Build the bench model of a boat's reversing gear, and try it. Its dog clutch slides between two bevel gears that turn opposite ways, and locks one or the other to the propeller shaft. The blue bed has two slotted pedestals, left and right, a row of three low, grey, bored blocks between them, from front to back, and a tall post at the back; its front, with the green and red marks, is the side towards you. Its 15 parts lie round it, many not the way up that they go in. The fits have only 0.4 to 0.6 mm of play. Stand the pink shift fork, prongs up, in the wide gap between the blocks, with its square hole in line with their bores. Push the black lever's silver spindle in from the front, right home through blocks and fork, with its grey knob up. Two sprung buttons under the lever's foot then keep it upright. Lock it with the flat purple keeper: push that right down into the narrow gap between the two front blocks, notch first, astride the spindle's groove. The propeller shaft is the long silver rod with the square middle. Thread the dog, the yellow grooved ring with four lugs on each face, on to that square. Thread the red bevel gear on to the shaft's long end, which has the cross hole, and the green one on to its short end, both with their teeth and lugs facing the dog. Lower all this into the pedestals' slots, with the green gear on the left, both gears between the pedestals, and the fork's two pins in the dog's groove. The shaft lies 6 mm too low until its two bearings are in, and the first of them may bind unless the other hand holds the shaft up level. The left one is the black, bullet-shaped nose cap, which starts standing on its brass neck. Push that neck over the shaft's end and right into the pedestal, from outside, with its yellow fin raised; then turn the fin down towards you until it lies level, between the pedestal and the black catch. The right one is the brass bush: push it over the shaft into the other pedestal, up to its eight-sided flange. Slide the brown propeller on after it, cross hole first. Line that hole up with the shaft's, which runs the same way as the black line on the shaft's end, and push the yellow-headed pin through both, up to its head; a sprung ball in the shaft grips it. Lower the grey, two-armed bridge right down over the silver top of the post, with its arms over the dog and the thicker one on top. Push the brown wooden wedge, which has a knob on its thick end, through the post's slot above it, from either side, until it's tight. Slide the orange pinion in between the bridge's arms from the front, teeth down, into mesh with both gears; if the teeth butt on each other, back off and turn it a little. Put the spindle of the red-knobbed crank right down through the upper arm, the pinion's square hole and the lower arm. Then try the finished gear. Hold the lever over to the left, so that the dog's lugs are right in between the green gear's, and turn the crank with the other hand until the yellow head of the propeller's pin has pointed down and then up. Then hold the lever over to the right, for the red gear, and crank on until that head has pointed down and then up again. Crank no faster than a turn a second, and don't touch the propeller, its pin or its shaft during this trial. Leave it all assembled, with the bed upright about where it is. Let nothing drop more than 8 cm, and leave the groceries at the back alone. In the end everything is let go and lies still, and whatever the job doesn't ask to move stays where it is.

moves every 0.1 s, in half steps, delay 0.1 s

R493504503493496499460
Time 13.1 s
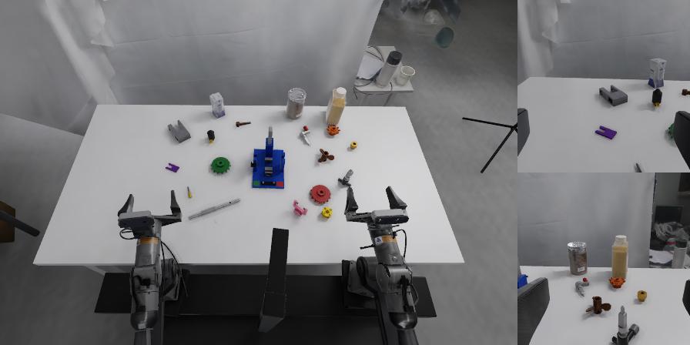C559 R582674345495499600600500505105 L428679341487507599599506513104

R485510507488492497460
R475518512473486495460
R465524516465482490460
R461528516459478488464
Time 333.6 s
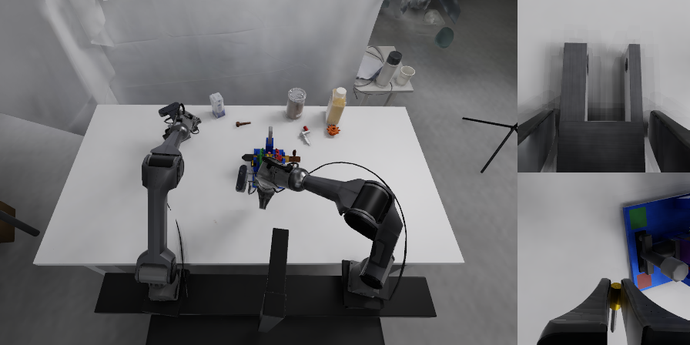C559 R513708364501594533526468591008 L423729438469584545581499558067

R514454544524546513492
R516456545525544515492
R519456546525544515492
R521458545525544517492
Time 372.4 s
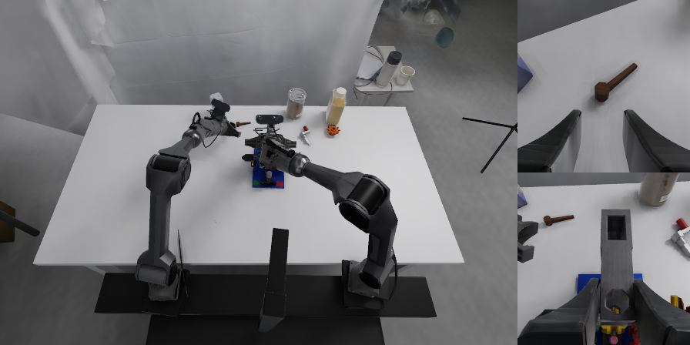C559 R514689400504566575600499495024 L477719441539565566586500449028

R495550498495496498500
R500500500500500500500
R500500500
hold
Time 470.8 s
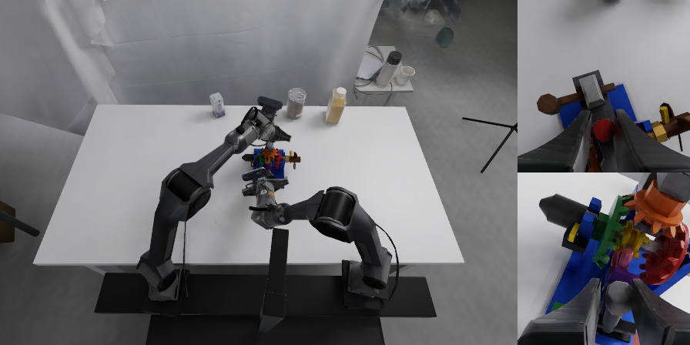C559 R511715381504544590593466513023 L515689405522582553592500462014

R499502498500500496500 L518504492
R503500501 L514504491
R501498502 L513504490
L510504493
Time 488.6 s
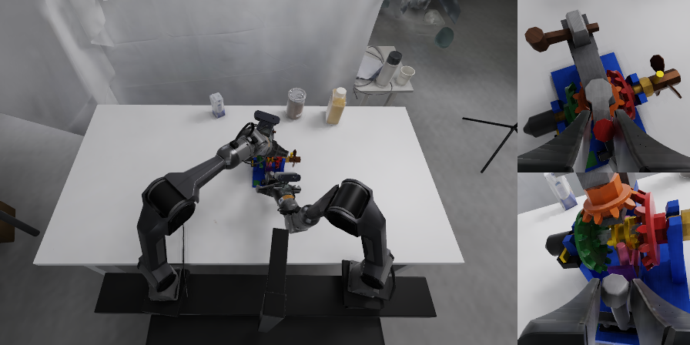C559 R515715380471534590593533518023 L512689390523582552592499460015

R512502503 L495500503
R512502503 L495500503
R512502503 L495500503
R512502503 L496502502
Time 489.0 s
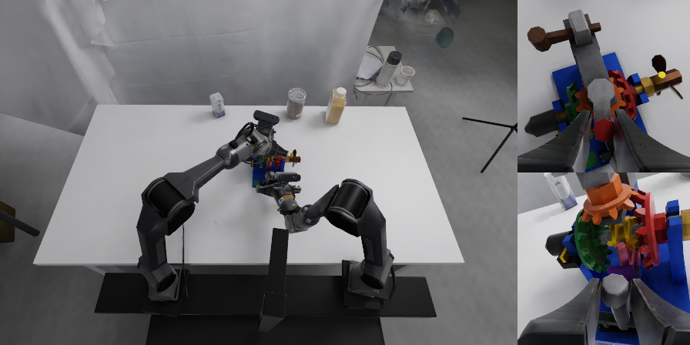C559 R515715380471534590593533518023 L512689391523582552592499461015

R512502503
R512502503
R512502503
R511502504 L504502498501498502500
R511502504 L509504496500498504500
R512502503 L513506494
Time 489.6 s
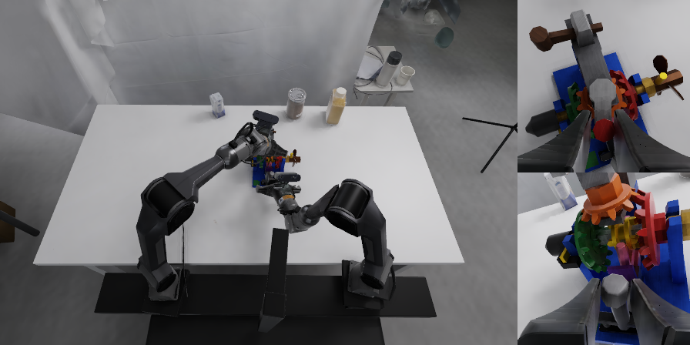C559 R515715380471534590593533518023 L512689391523582552592499462015

R512502503 L516506492
R512502503 L521506493
R512502503 L523506494
R512502503 L526504495
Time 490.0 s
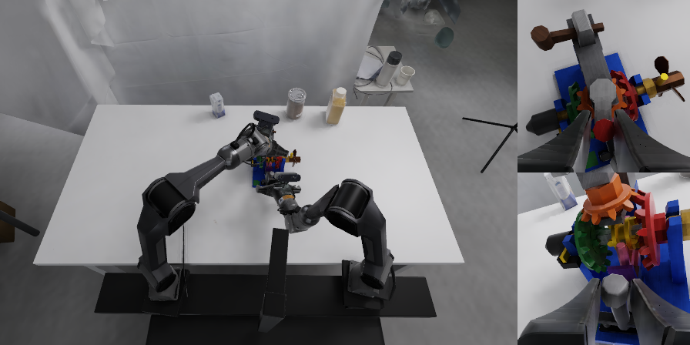C559 R515715380471534590593533518023 L512689390521582553593500463015

R511502504 L531504497
R511502504 L531506497
R512502503 L530504497
R512502503 L527504501
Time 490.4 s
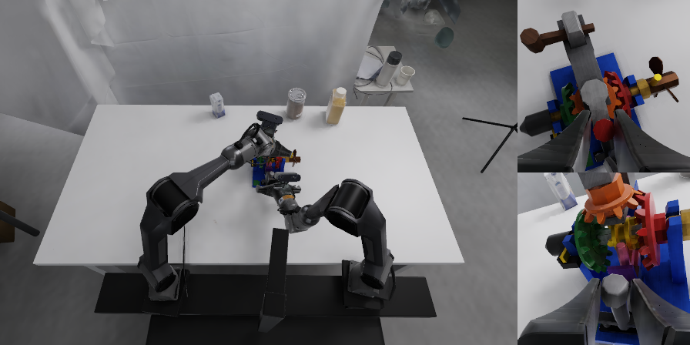C559 R515715380471534590593533518023 L514689390521583552593500463015

R512502503 L521502502
R512502503 L516500501502502499500
R512502503 L514500502
R512502503 L516500501
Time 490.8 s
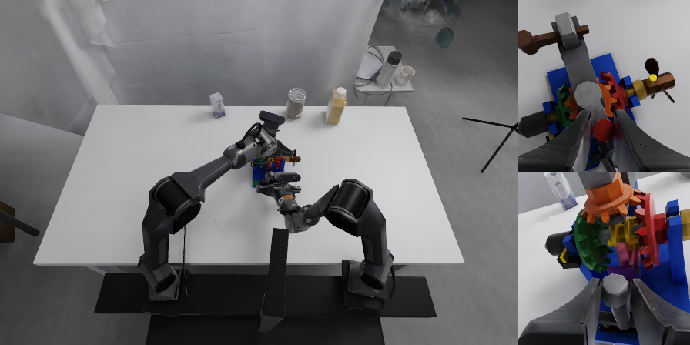C559 R515715380471534590593533518023 L515689390521583552593500463015

R512502503 L515500500
R512502503 L515500500
R511502504 L517500499
R511502504 L514500502
R512502503 L512500501
R512502503 L507500501
R512502503 L505500502
R512502503 L505500502
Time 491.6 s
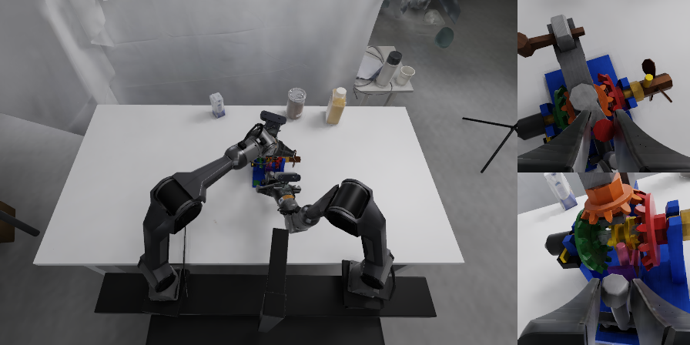C559 R515715380471534590593533518023 L516689390521583552593500462015

R512502503
R512502503
R512502503
R511502504
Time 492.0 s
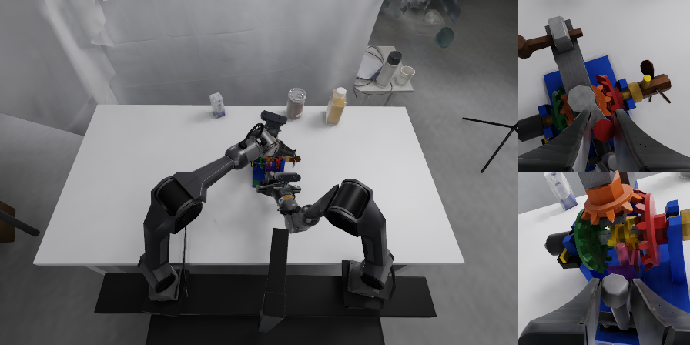C559 R515715380471534590593533518023 L517689390521582552592500462015

R511502504
R512502503
R512504503
R512502503
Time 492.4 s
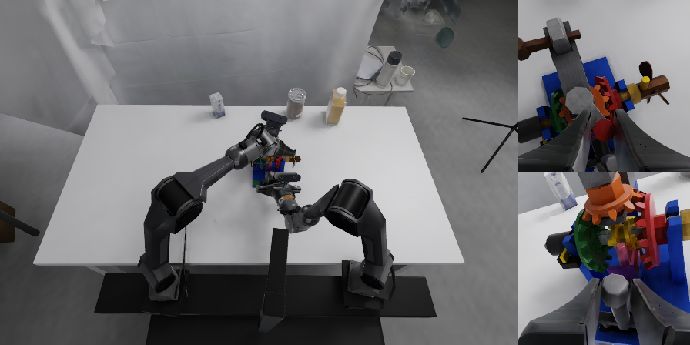C559 R515715380471534590593533518023 L517689391522582553592500462015

R512502503
R508502503 L504502498
R501500502500500500500 L508504498498502501500
L508504498
R505502502 L511504499
R504504500498502501500 L513504500
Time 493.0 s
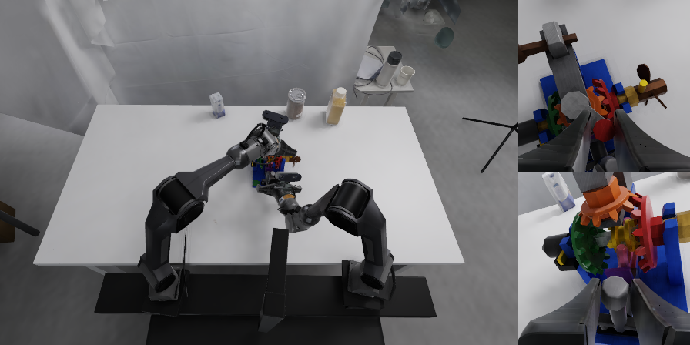C559 R516715381472533590593533517023 L519689391522582553592500462015

R503504497 L513504500
R500504496 L505504502
R503506497 L502504504495500503500
R503506497497502499500 L498504505495498503500
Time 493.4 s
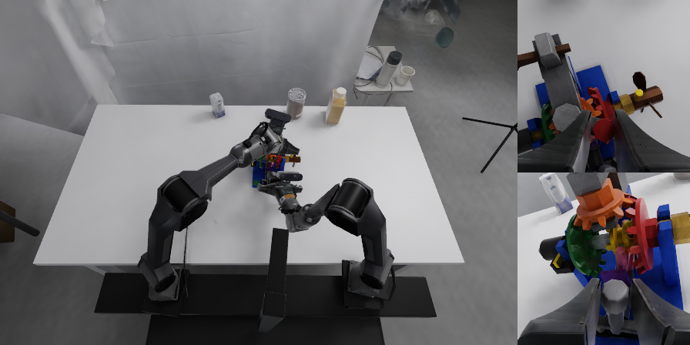C559 R517715381472533590593534516023 L521689393523581553592499461015

R503504497 L497504503
R505506496 L497504503
R507506497 L496504506
R507506497 L497502503
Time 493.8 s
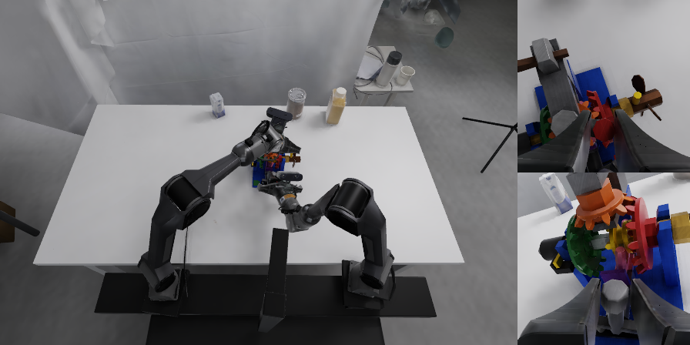C559 R517715381472533590593534516023 L522689395522582553592500462015

R508506498 L497500499498500501500
R505506497 L495500498
R503504497498500501500 L494500496
R503504497 L496500495
R503506497499500503500 L496502495
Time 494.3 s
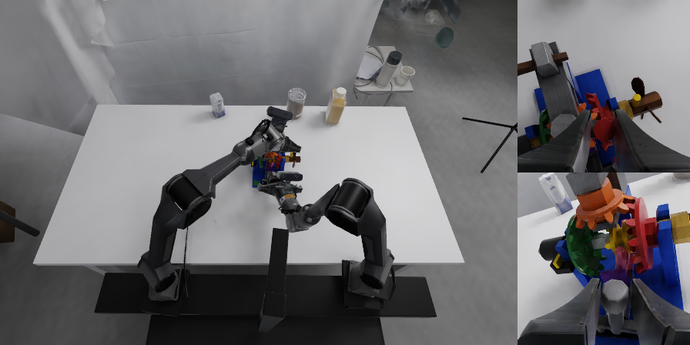C559 R517715381472533590593534516023 L522689395522582553592500462015

R501504497 L496502495
R499502498 L496500495
L495500498
L495500498
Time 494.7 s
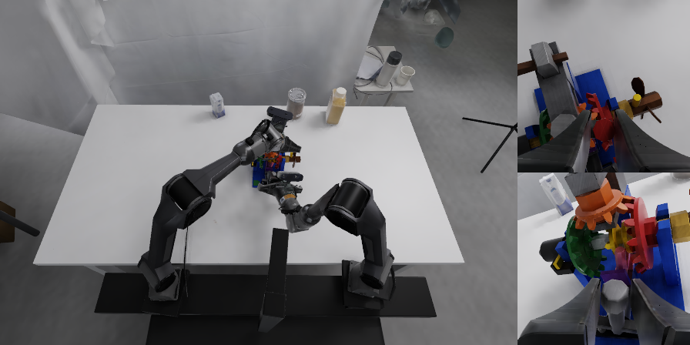C559 R517715381472533590592536515023 L522689395522582553592500461015

L497500497
L497500497
L497500497
L497500497
L497502497
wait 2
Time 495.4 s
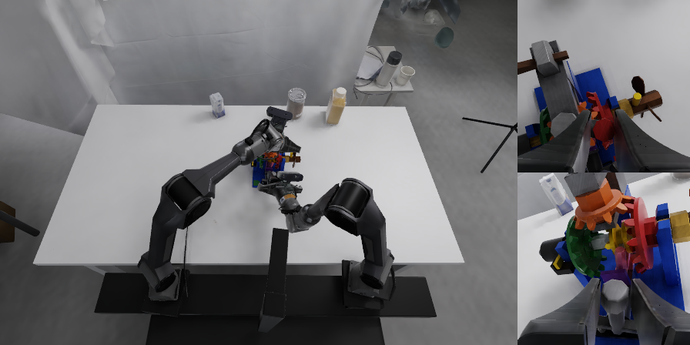C559 R517715381472533590592536515023 L522689395522582552592499461015

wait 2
L498496492502502499500
L500492485504502498500
L491492480
L483492482
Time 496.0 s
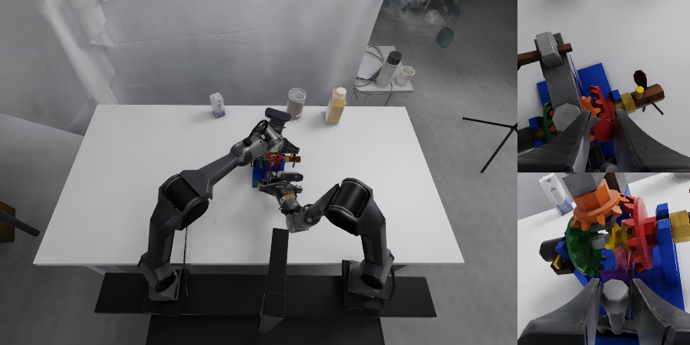C559 R517715381472533590592536515023 L520689393522583552592499462015

L474494488
L468494493
L469494499
L467494504
